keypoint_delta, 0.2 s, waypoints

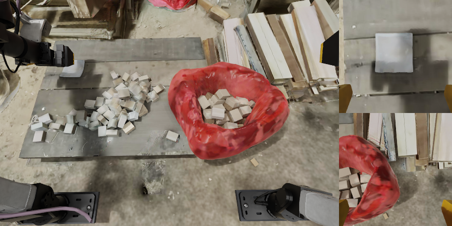R 349 241 228, -2 87 49, 100 1 2, 94. L -374 429 378, 0 88 48, 100 0 -2, 94. Camera 548, 1 91 40, 100 -1 0

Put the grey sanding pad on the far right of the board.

L499516527504495506504496508
